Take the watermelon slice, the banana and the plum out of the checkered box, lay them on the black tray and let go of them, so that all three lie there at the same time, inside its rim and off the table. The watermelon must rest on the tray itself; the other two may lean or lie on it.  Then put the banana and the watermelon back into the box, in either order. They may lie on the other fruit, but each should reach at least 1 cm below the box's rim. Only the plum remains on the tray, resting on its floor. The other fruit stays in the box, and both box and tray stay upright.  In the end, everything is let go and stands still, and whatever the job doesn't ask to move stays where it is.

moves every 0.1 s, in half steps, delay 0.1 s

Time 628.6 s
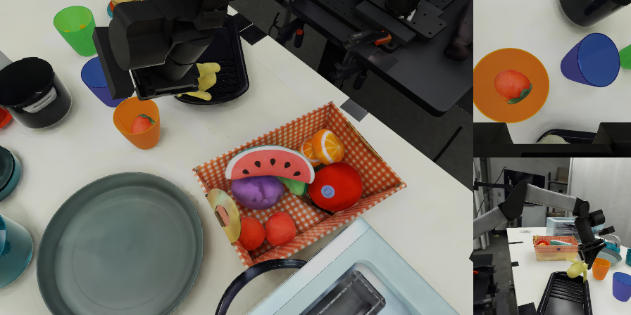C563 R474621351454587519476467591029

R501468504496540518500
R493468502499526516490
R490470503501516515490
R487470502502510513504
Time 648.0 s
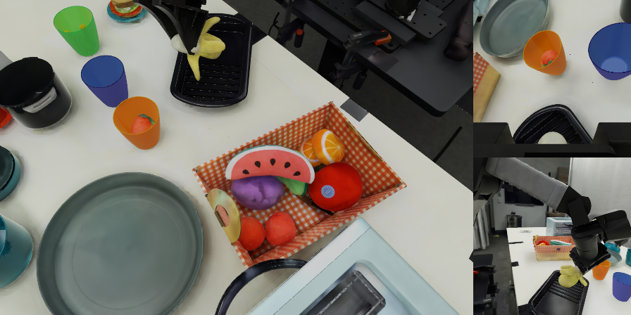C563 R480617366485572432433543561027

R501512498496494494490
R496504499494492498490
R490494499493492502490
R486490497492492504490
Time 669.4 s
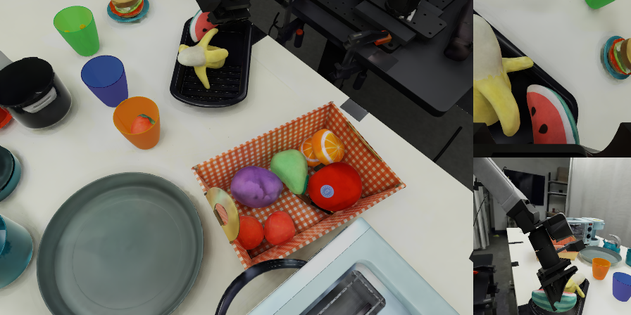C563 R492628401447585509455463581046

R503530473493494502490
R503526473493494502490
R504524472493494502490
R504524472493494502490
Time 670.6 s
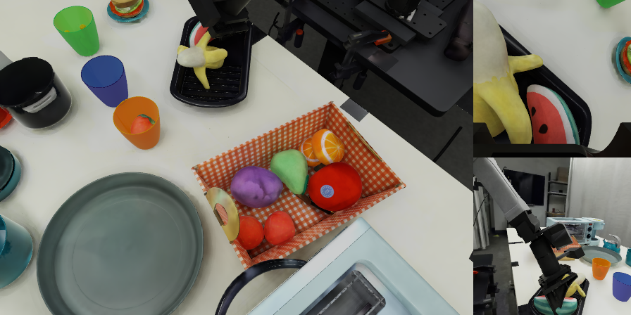C563 R492634399446584507454463581046

R506506489
R502502494
hold
hold
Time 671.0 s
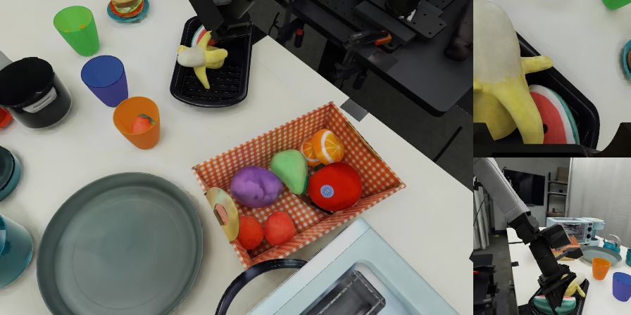C563 R493635397446584505453465581046

hold
hold
hold
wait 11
R499496502502500501516
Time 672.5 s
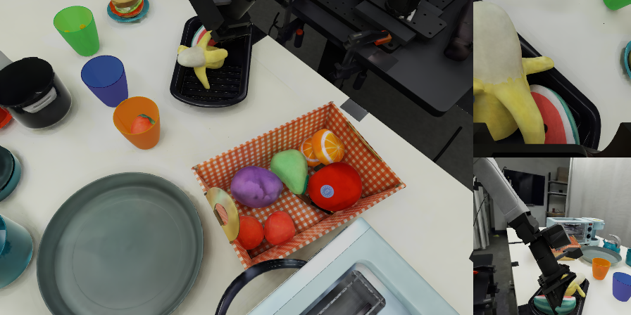C563 R493635397446584504453466581046

R499498502502500501515
R500498500502500501512
R504504499
R503504499
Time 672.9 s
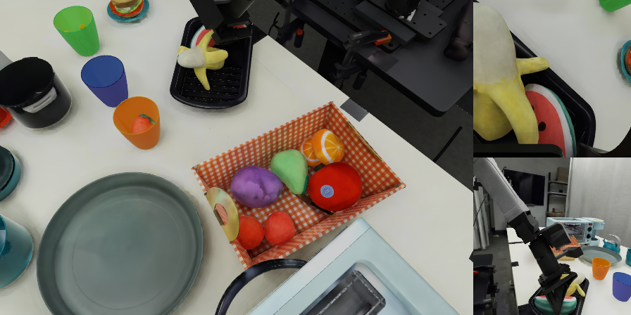C563 R492634397445584505453465581060

R503502499
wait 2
R512458496497506497500
R522414493492512497500
R528390461488520498500
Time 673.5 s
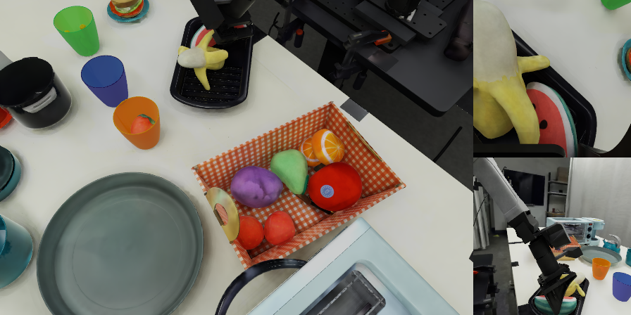C563 R494634397448585506453466581060

R517374427483526507500
R510394410482526511507
R518424417485528506507
R526444437489532500505
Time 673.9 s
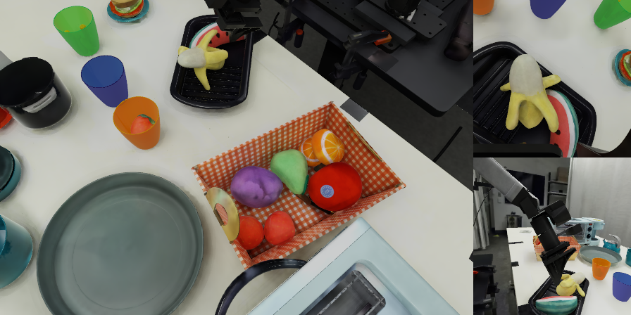C563 R498618382447585500459474587068

R516458467496530501500
R509456463494530504500
R508454454494530506500
R509452437491530507500
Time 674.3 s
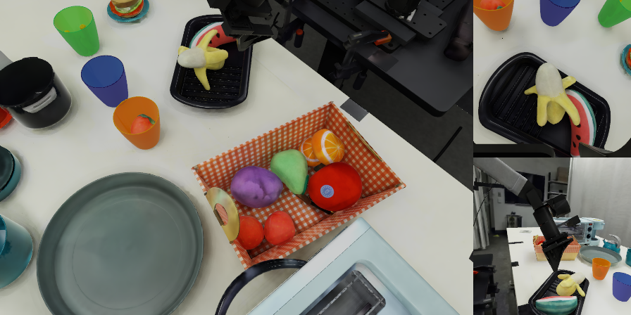C563 R502613374448586503468478592068

R502462452494522506500
R502474452494524506506
R506484451497528503506
R509482437496530505505
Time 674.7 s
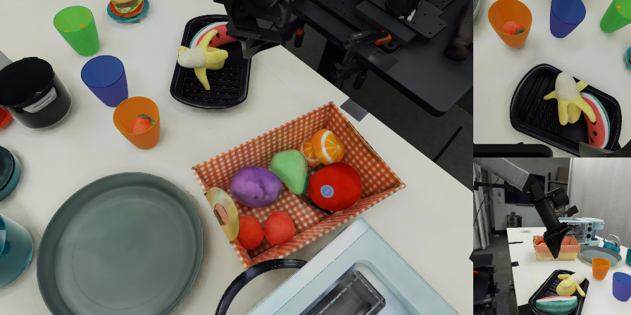C563 R504608364446584501475483595071

R510482421494528506500
R511482419491528507500
R507486426493530508500
R506494428493530508500
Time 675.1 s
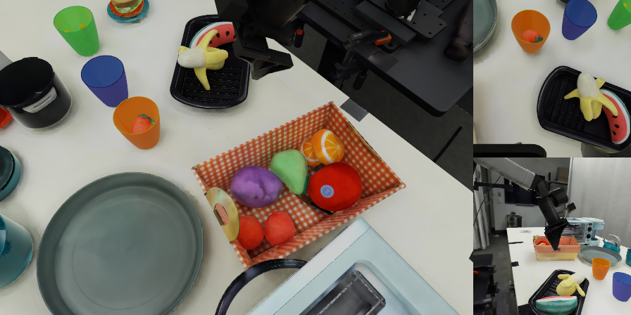C563 R508605350446584502483487598073

R507498426493528508500
R510502423493528508500
R501500449497524509500
R499502449497524509500
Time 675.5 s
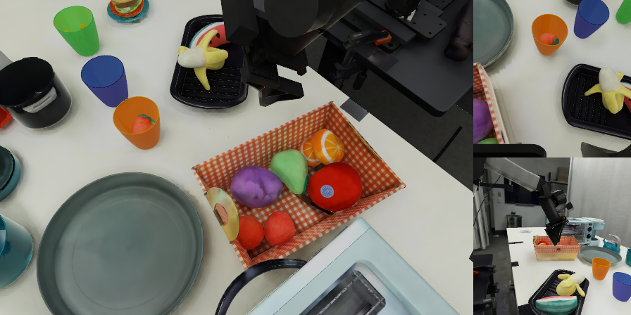C563 R512605334444583503493492599073

R500502445497524509500
R500504428494526513500
R501504443496520511500
R505506443497520509500
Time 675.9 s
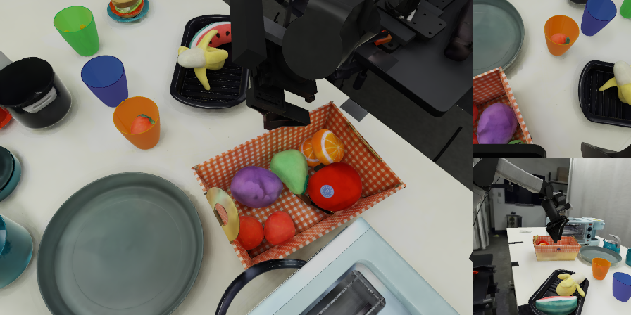C563 R514606323442582504501495600073

R501506441497522509500
R498504432495522513500
R499506447496518511500
R504508457499516510500
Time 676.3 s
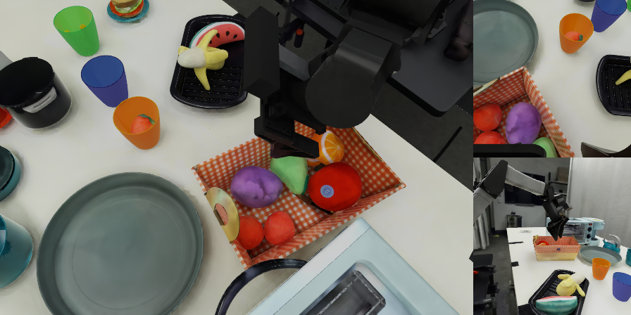C563 R516607314441580505507499600073

R499506466501516509500
R492504468501516509500
R495506473501514509500
R498508482502512507500
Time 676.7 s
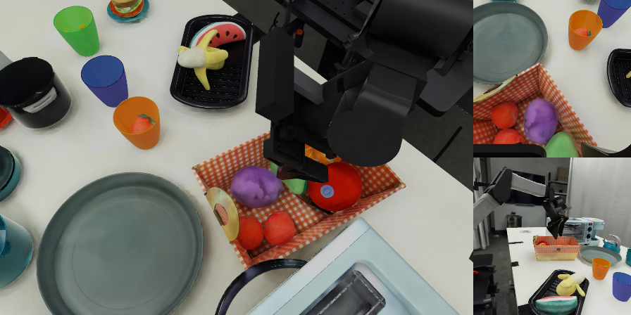C563 R518607306439579507512501599073

R496508488504510508500
R492508487504510508500
R490508486502510507500
R492508487502508507500
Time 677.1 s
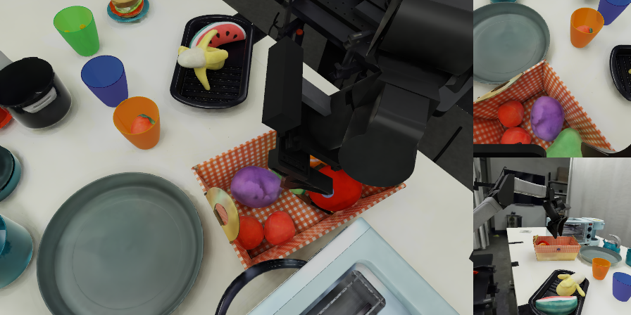C563 R519607303439578508516502599073

R494508487504508508500
R494508492504506506500
R491508495504506506500
R492510506505504504500
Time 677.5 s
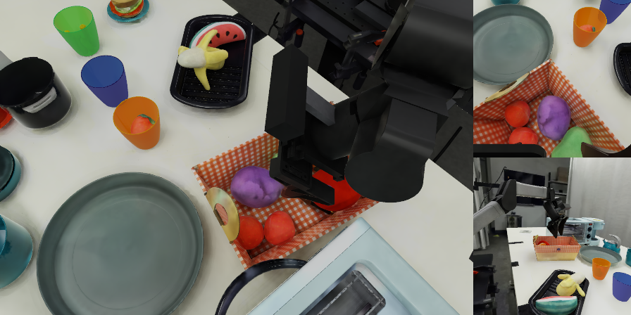C563 R519607300438578509517503598073

R489508507504504506500
R488508504504504506500
R488508504504504506500
R489506502502502505500
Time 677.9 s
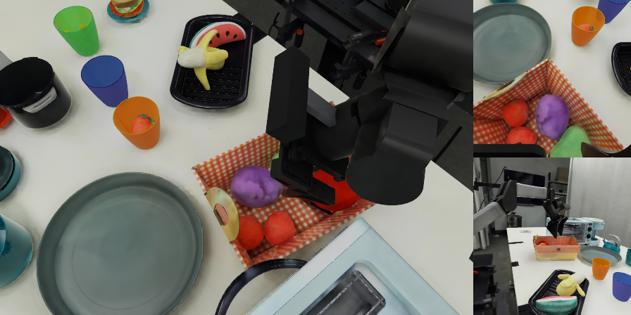C563 R519608301438578510518502598073

R491506501
R494502500
R494504498
R497504497
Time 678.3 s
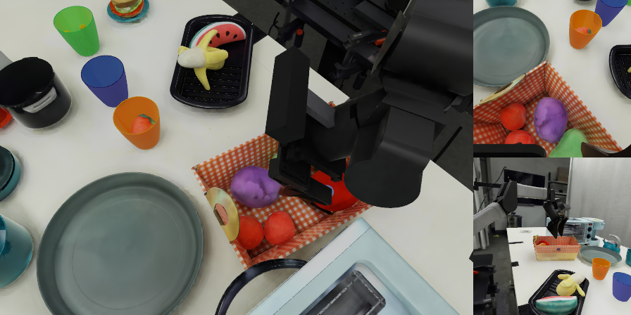C563 R518608301437576512519501598073

R497504497
R497504497
R499504497
hold
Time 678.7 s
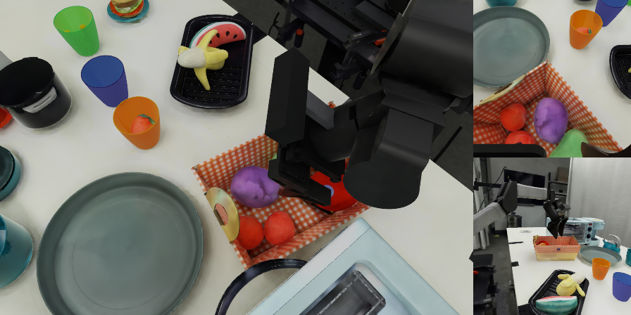C563 R518609301436576512519501598073

hold
R501496498
R501496498
R500496500
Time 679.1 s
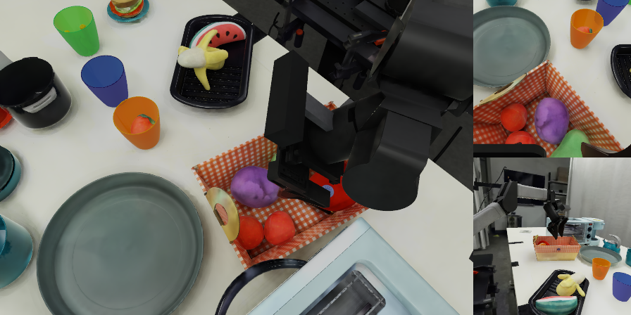C563 R518609301436576511519501598073

R500496500
R500496500
R503496499
R500496500
R500496500
R500496500
R503496499
R489524500
R477550505500502500500
R479550505
R471544505
R463536498493502502500
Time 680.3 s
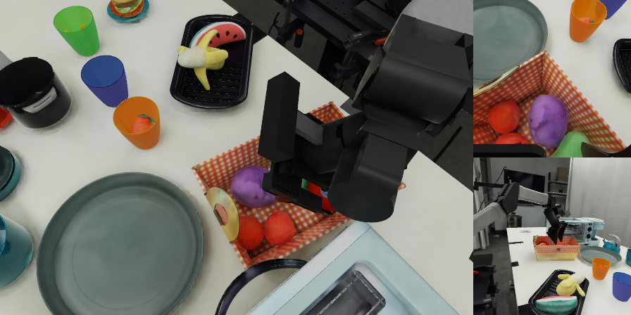C563 R517618302438577514519497598073

R465538496493502502500
R474524495493500502500
R480532497
R485536501
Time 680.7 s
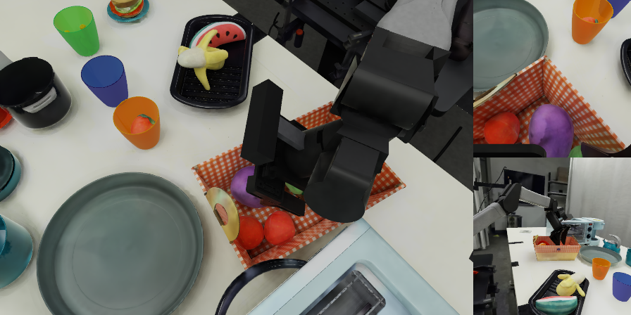C563 R513622302437576513520500598073

R485532499499500497500
R483528500
R485528501
R487534500
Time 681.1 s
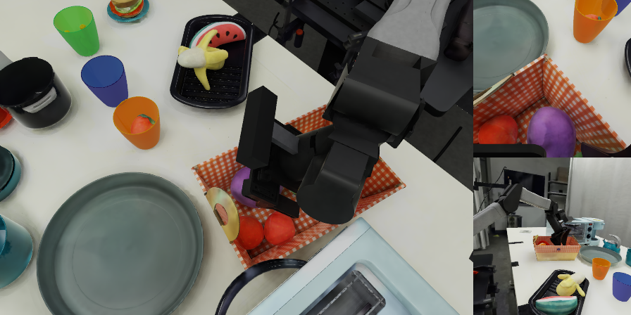C563 R511624302436576513520500598073

R489540502
R492544504
R494542506502500494500
R497540508504500495500
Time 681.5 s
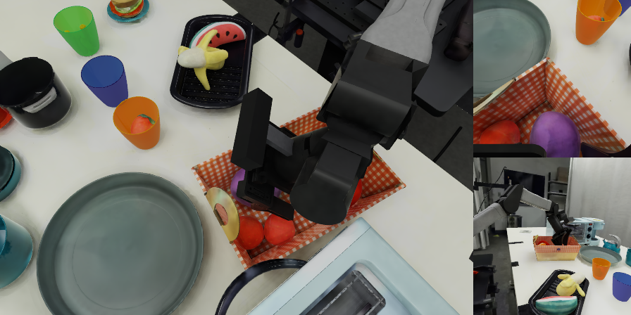C563 R510625302435575512520502598073

R499536508505500493500
R499534508505500493500
R501532509505500493500
R500528506502500494500
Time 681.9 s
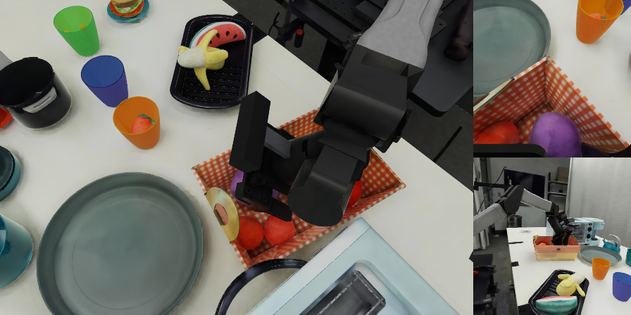C563 R509627302436576512520501598073

R500522506
R501516504
R502510501
R503504499
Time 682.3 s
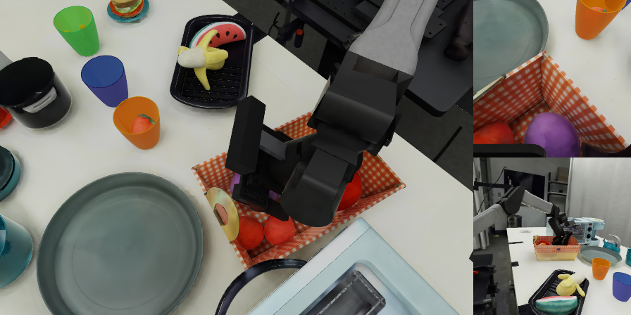C563 R509629303437577513521500598073

hold
hold
hold
hold
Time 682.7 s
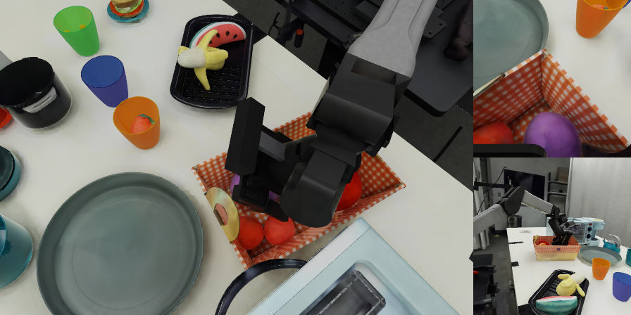C563 R509630303437577513521500598073

R501498498500500500475
R501498498500500500475
R501498498500500500485
R500498500500500500492
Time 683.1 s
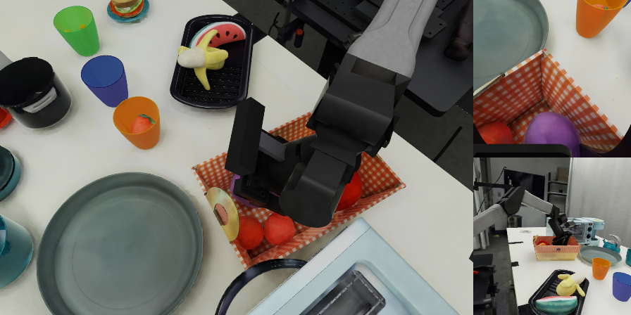C563 R509630303437577513521500598056

R501498498500500500492
R500498500500500500492
R501476498
R501454498
R501414498497500503490
R502384501494500506490
R503368510490500509490
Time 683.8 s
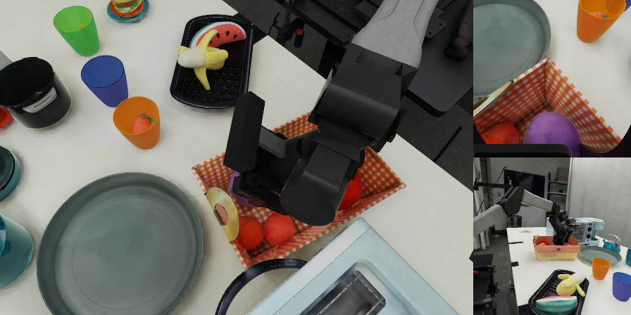C563 R509624301437577512521502598056

R503352516488500511490
R499346527484510509490
R493344533478518507490
R489366537479522505490
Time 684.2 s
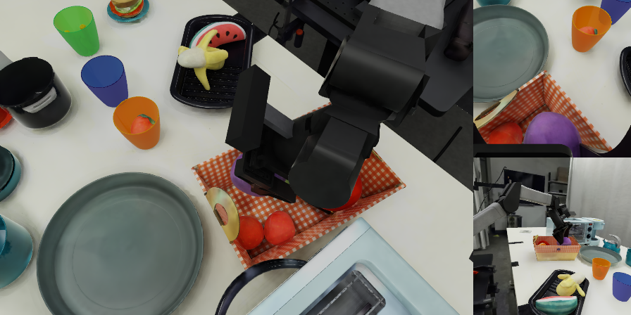C563 R509615302436576511521504598056

R491398544483522500490
R496422543485520499490
R502434537488518498490
R503432528485516499490
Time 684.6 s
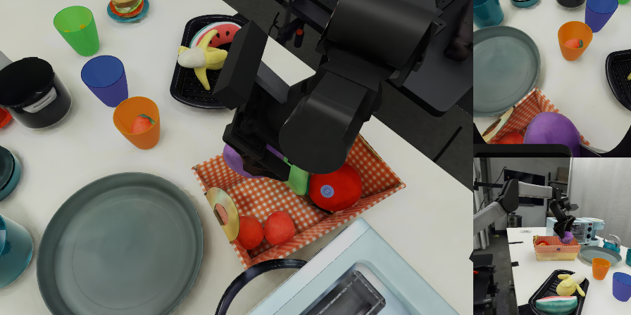C563 R507607307438578513531508595056

R502426526485516501490
R498428523482514502490
R497432520485512506490
R499436516488508504490
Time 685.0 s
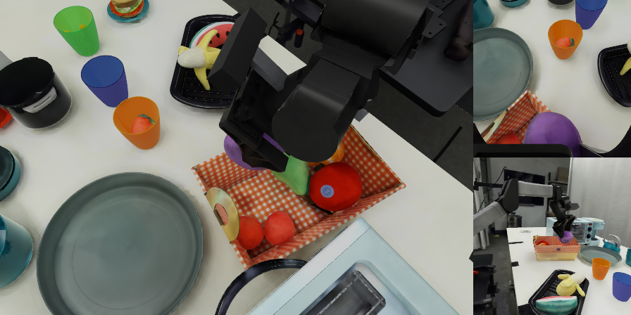C563 R507606308440579514535509593056

R504440514490506505490
R504442514490506505490
R500440511490504505490
R502440511490504505490
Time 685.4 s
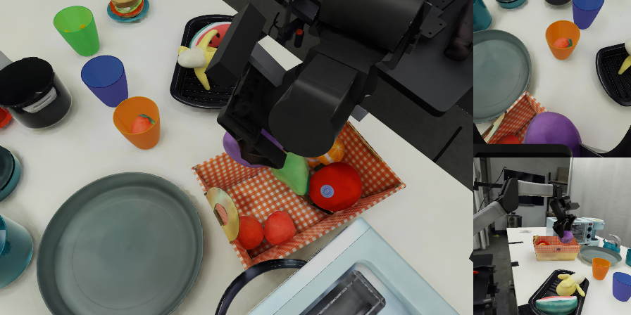C563 R507605309441579515536510593056

R500444511490504505490
R499454508492504506490
R498474506494502504490
hold
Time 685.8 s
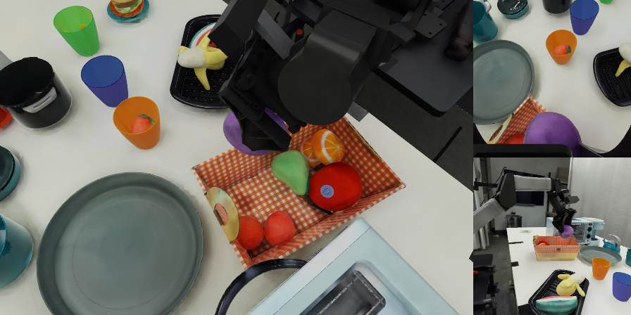C563 R507595310438578511538517591056

R500520500
R498522495
R496518494
R496516494
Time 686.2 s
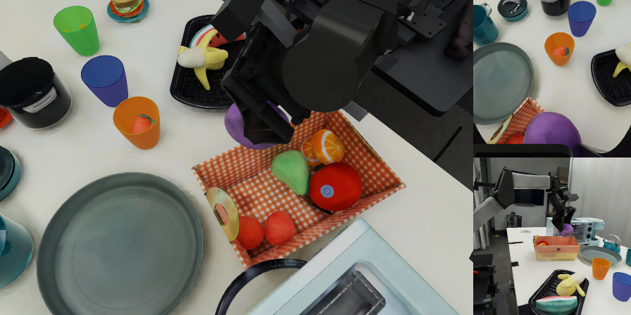C563 R507595311439578512538516591056

R496516494
R496514494
R496514494
R497514497
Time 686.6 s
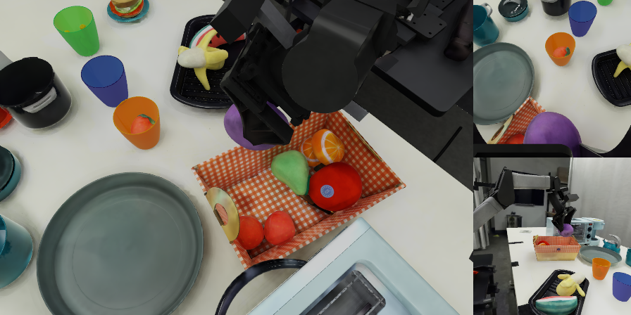C563 R507596310439578511538517591056

R499514497
R498510499
R500504500
hold
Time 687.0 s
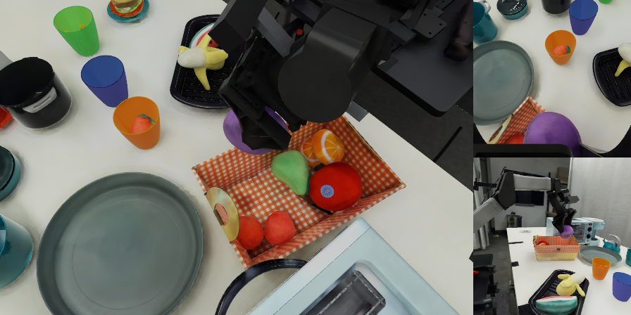C563 R507598310439579512538515591056

R500496500
R500496500
R500496500
R492500529503508499490
R486502559503516499490
R479504586503522497490
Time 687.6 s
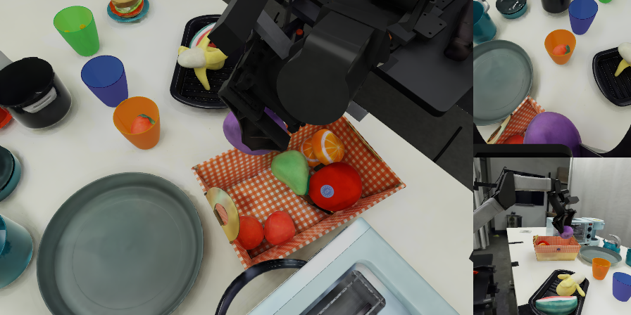C563 R507600311440579514539514591056

R478480575497520501490
R473456567489522509490
R473450558485520512490
R478462571488522511490
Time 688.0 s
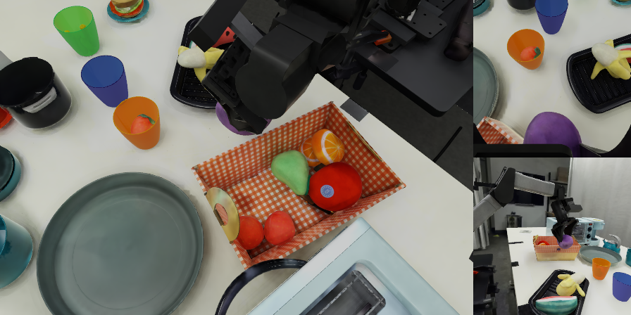C563 R504607325447581525549505587056

R480468552490518509490
R477482555491518507490
R476490557493518508490
R480498569494520506490
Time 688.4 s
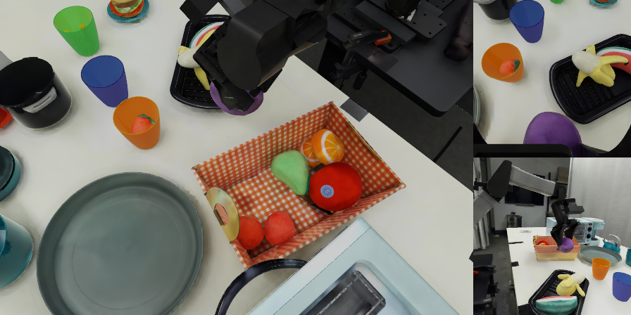C563 R501609335450581530557505582056

R481486555493518508490
R475486553490518511490
R476490551490518511490
R476500562492520510490
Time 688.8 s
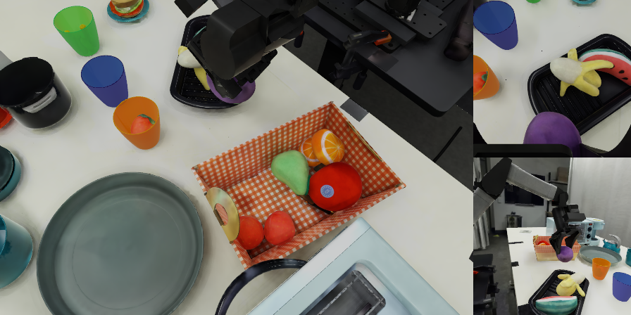C563 R499615345455581536564502576056

R477494549492518510490
R477504541492516510490
R481508531492512512490
R484512528492510510490
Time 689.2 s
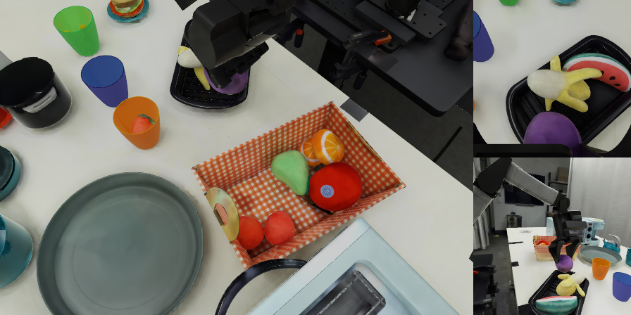C563 R497621355459582541571501570056

R486500523492508510490
R482494509492506512490
R484494499492504512490
R489498496492502510490
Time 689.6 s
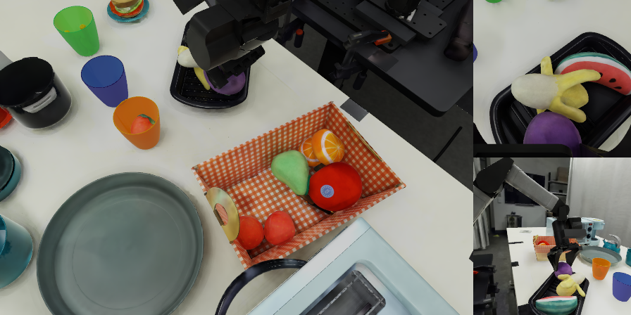C563 R496627359460582542574502568056

R492500497493502508490
R494502500495502507490
R496502501495502507490
R495502502496502505490
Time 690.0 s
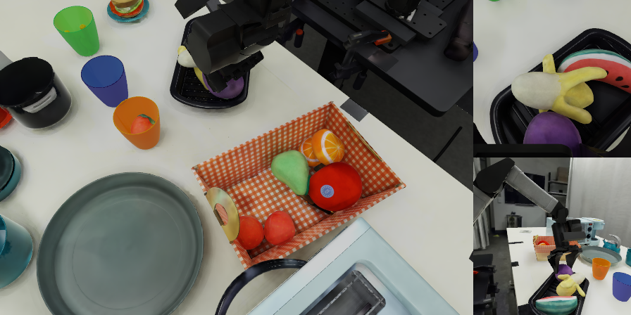C563 R495629358458581540574504568056

R497506503
R499504504
R501502504
R502502505
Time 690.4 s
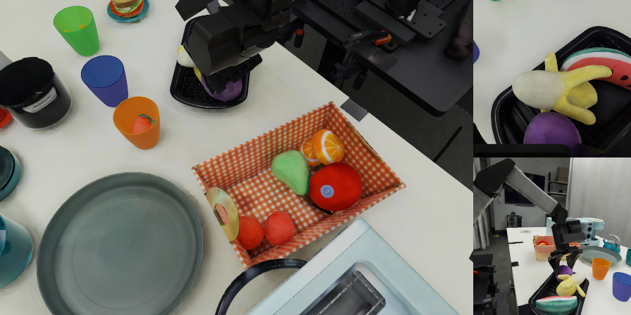C563 R494631358457581540574506567056

R501500504
R502500507
R502498505
R502500505
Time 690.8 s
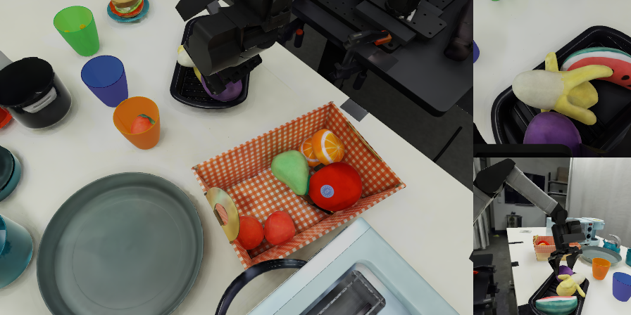C563 R494631358457581539574506567056

R502498505
R502498505
R502496505
R502496505
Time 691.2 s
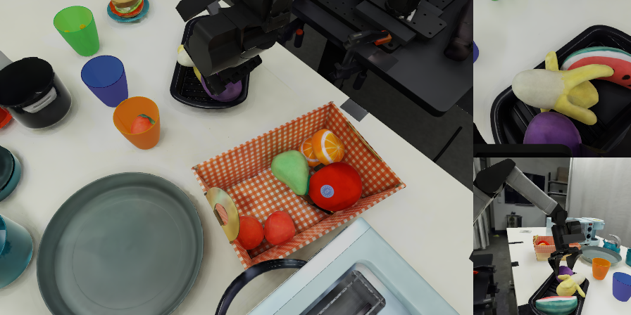C563 R494631358457581539574507567056

R502496505
R502496505
R503496503
R503496503
R504496501
R504496501
R504496501
R502496501
R502496501
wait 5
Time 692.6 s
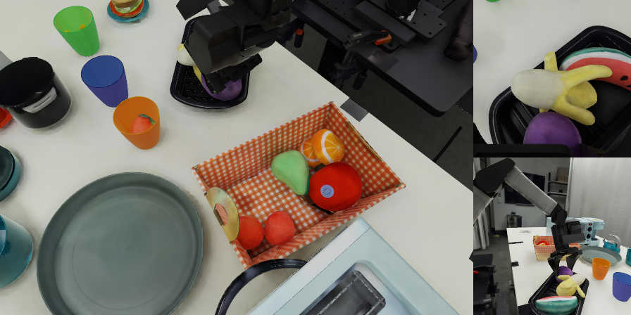C563 R494631359457581540574507567056

hold
R499498497500500500515
R499498497499500502515
R497498497499498502512
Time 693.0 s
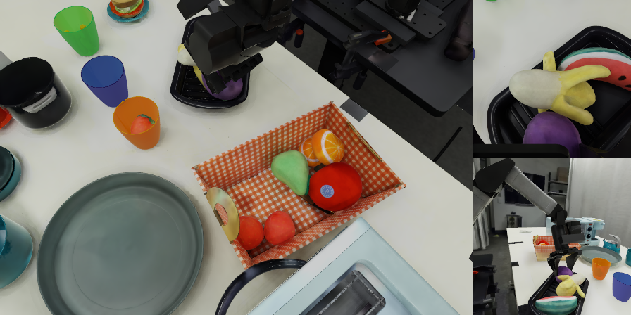C563 R495631359458581541574505567072

R494498494
R494498494
R494498494
R494498494
R500452487499490504500
R507408481499480502500
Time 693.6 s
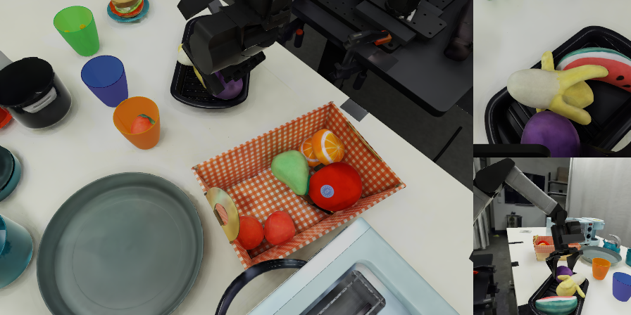C563 R495631359458581540574505567070

R507396492501468503500
R507402505504458501500
R506440519506450500500
R509484535508444494500
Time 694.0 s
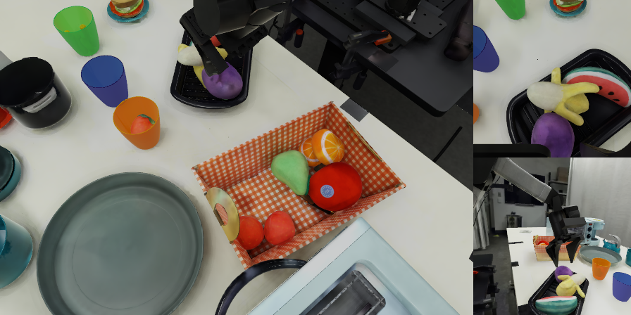C563 R495616360450579534564508576070

R504514544509442493500
R492518546508442496500
R483506536504438501500
R478494528500436506500
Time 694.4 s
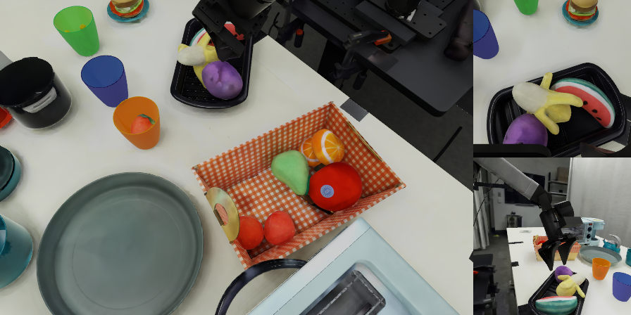C563 R499617370446580526544500590070

R472490524499434508500
R474492525499434508500
R478496528501434509500
R482498528502434507500
